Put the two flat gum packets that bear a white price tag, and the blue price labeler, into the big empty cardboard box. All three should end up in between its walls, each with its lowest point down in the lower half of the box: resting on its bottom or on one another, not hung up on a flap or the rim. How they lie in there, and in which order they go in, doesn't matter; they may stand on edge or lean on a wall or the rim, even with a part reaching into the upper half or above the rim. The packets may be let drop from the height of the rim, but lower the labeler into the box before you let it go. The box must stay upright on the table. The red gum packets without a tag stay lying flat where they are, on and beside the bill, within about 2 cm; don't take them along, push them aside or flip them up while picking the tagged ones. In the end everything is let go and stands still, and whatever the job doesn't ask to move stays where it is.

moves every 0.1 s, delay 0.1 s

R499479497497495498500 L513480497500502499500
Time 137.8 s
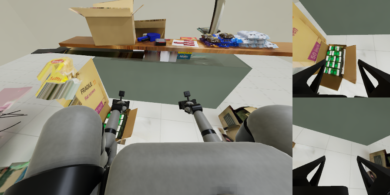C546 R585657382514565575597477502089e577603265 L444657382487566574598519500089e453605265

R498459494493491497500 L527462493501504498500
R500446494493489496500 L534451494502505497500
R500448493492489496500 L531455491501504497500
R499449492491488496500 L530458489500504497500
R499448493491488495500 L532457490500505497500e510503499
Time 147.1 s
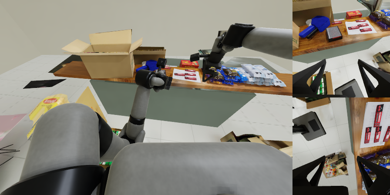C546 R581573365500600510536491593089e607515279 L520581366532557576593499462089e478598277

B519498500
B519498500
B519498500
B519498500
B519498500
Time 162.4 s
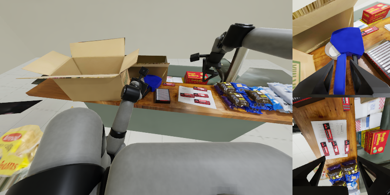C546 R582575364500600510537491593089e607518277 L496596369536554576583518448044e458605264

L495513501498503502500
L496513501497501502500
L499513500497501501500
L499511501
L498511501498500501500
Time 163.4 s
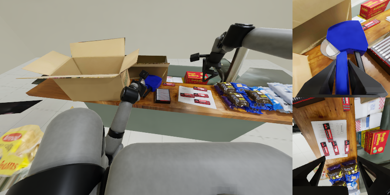C546 R582575364500600510537491593089e607518277 L494602371536557573581519445032e456605263

L500504499498500500469
L500504499498500500469
L500505499
L500504499
L499503499
L499503499
L500503499
L500503499
L500503499
L499503499
L499503499
R503508497499497500491 L496492500500494495490
R505517494498495500491 L493481501501487490490
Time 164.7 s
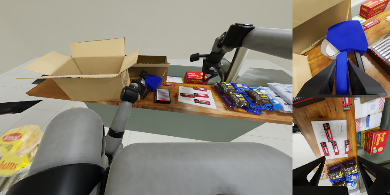C546 R582576364500600510535491593085e608519277 L494602371536558573582517446032e459605263

R508523491497495499485 L498472501502483488490
R510524490497496499490 L504464503504484489490
R509523490497495500484 L516462499504489491490
R509522491497495500490 L520466494502492492490
R509520491498496499485 L525473491503497496490
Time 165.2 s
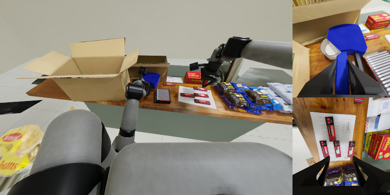C546 R585588360499600504526496597058e610521275 L499596368528557578594500466030e472607265

R507518493498496499490 L529475491506500500490
R507515493498497500495 L527478491507501501490
R507513494499497499490 L525479489507502502490
R509514494499498499490 L524478488508503503490
R508514494498497499495 L527477486508505504490
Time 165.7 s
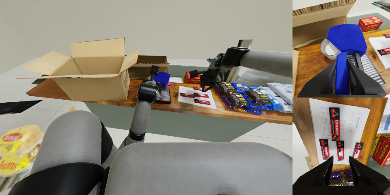C546 R586596357499600501520499598038e611524274 L516590361532553579592504460030e477607264

R506509496 L515479493507502503490
R506504498 L512476491509501503490
R505500499 L514473486511501505490
R505499500 L523470480512504505490
R505499500 L511475489509502503490
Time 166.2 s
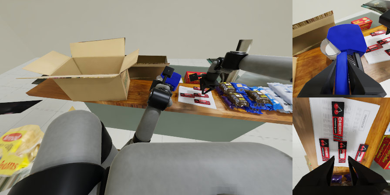C546 R587599356499600500517500598038e611524273 L527585351533549581587517454030e477606263

R504499500 L508468498511503504490
R504499500 L513460500514506506490
R504499500 L513465499512506505490
R503499499 L506467508510507506490
R499499500 L507462513511510508490
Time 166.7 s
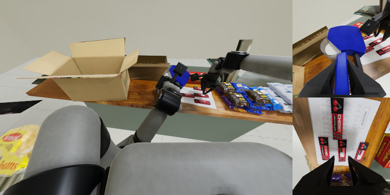C546 R589599355500600500519500598038e611524273 L532575351536542583579534448029e470600273

R498499500 L505456518513512510490
R496500500 L500454521513511511490e473469538
R496500500 L494454520512511513490
R496500500 L488455519511510515490
L478460517508507517490
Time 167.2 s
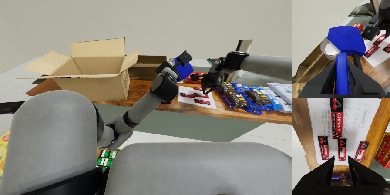C546 R588599355500600500518500598038e611524273 L529563361542544580557556440029e456585288

L476459513506507517490
L485466507506504510490
L485465504504503508490
L482464501501505510490
L479460503503504510490
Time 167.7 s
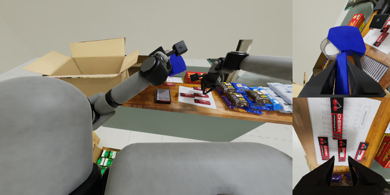C546 R588599355500600500518500598038e611524273 L520555364539554575539563433029e442566295

L479457501503502509490
L482463495498504509490
L478456496499503509490
L485466499502501506490
L487470498501502505490
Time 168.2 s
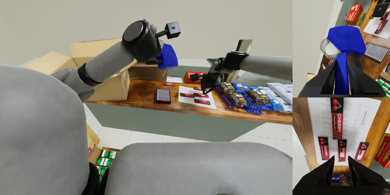C546 R588599355500600500518500598038e611524273 L508540364532562571529565430029e432545295

L483470497497503505490
L475460499499501506490
L483467499501500504490
L484473498500501503490
L479473498498502502490
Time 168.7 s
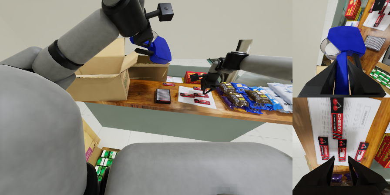C546 R588599355500600500518500598038e611524273 L500531362530572563523558422029e426534291

L472465500498501502490
L481474500e489475486
L481478500500502501490e488479484
L474475501500502500490
L467471505500500499490
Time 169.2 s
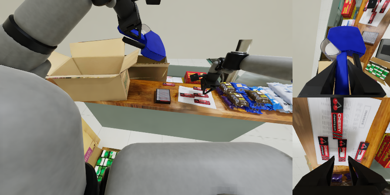C546 R588599355500600500518500598038e611524273 L486520362532576557522553418029e421527285

L479483503
L480488502500502498490e490490485
L474486503499504496490e487490481
L462480507500501496490
L475485505
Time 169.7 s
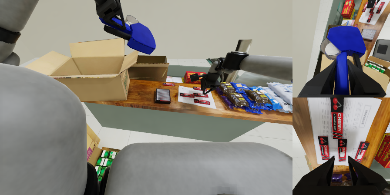C546 R588599355500600500518500598038e611524273 L471514364538576553523547415029e416524278

L479494502500503498490
L474495502499504497490e491494483
L464494506499502496490e491489480
L474493504501501498490
L477495502501502498490
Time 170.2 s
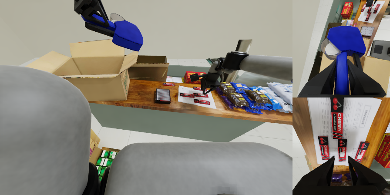C546 R588599355500600500518500598038e611524273 L457514366544576547524541412029e412523272

L474501501499504498490
L465505503498503497490e495492485
L477504502499503498490e496487485
L478503500500502501490
L476505499500504501490
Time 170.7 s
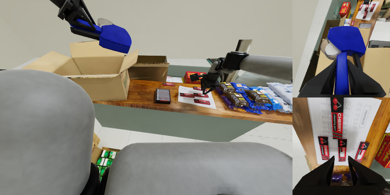C546 R588599355500600500518500598038e611524273 L443518366551576540519535408029e410522266

L471512499498504500490
L480509500e499492492
L485511500499503501490e500489492
L481510499500504502490
L476515499499503502490
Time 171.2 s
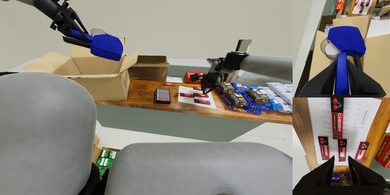C546 R588599355500600500518500598038e611524273 L432527366552578534516530406029e409522264

L485512500499503502490
L489516502498503503490
L489519503498503504490e502497503
L488526503497504503490e502498504
L491515503499503503490
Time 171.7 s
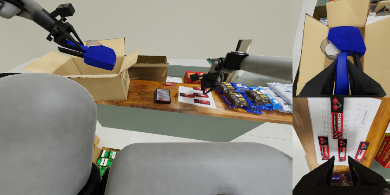C546 R588599355500600500518500598038e611524273 L422542365550583524512521403029e409523265

L495511505500503504490
L498519506499504505490
L497530507496503505490e504504510
L500521505497502504490e504498507
L503517506499503505490
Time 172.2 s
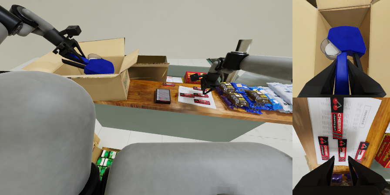C546 R588599355500600500518500598038e611524273 L418557366545588515509512401029e410526269

L503513510501503506490
L502525510498503507490
L504521507498503504490e506499510
L506521506498503504490e506497509
L504518510499502506490
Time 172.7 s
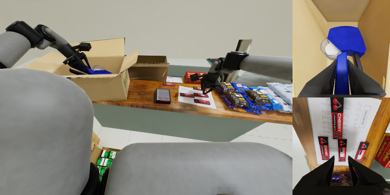C546 R588599355500600500518500598038e611524273 L417571367538592507506505400029e412529273

L503520512499502508490
L507517508499503505490
L505517506499502504490
L501517505499500504490e506495506
L501513505500500503490e506492505
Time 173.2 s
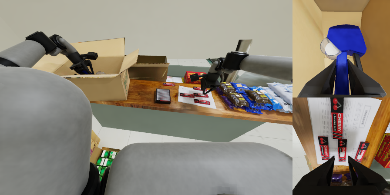C546 R588599355500600500518500598038e611524273 L415579369529596504506502400029e414531277

L503515504500501503490
L507515504500502503490
L506518504499502503490
L507514503
L507513502499502502490e504497504
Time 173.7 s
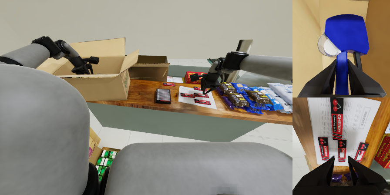C546 R588599355500600500518500598038e611524273 L413584370525597503508501400029e416530278

L506512501e504495504
L506509503500502502490
L507506504
L507507504501502501490
L505508503500502502490
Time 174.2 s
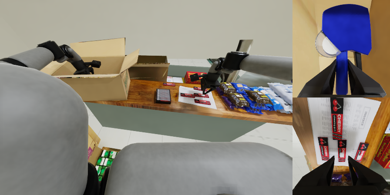C546 R588599355500600500518500598038e612524273 L413589370523597501509499400029e417530279

L505507503
L506505503e504496504
L506504503e504495503
L508500504
L509498504
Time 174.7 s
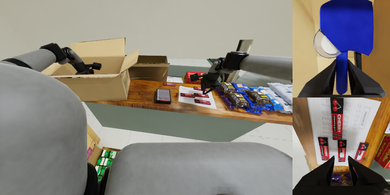C546 R588599355500600500518500598038e612524273 L412592369521598500510498401029e418529280

L508498504
L508498504
L506497503
L503497502
L502496502
